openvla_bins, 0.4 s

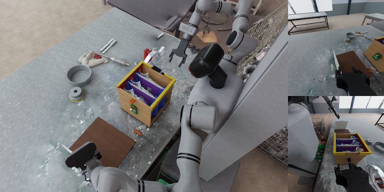R 180 -194 1115, -38 86 35, -81 -49 32, 59. L -228 252 799, -42 3 91, 78 -51 38, 54. Camera 1090, 0 -56 -83

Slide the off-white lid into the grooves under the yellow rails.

128 128 128 128 128 128 237 144 157 131 126 117 95 220
